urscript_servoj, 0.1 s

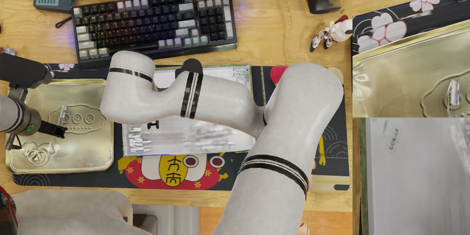R joints 47 96 -136 -105 -124 -91 -15, 233 -124 12, 1 1 -100, -100 -4 -1, 8. L joints -66 -90 154 108 -72 -76 -80, 186 107 19, -7 2 -100, -27 -96 0, 8. Camera 149 -202 714, 10 4 -99, 0 -100 -4
servoj([0.8239, 1.6749, -2.3805, -1.8352, -2.1574, -1.5819, -0.2662]) # right
rq_move(224) # right
servoj([-1.1530, -1.5644, 2.6959, 1.8843, -1.2512, -1.3239, -1.3887]) # left
rq_move(222) # left

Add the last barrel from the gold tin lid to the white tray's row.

servoj([0.8181, 1.6749, -2.3847, -1.8407, -2.1610, -1.5825, -0.2627]) # right
rq_move(255) # right
servoj([-1.2159, -1.5109, 2.6184, 1.9382, -1.3499, -1.3891, -1.4206]) # left
rq_move(255) # left
